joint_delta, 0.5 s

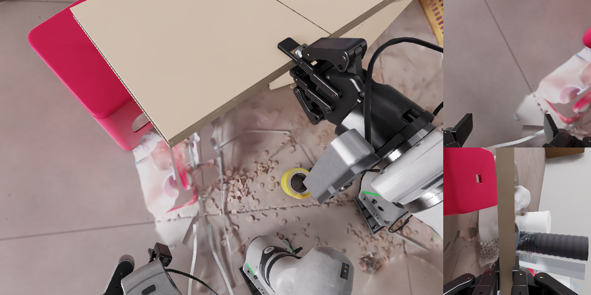R joints 71 -11 -14 -108 -67 129 -10, 478 204 624, 90 12 -41, 41 4 91, 16. L joints 39 -41 13 -160 13 134 2, 240 568 301, 17 21 -96, 64 -76 -6, 89. Camera 403 399 921, 1 -19 -98, -45 -88 17

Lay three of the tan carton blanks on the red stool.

R471746489664279613720484
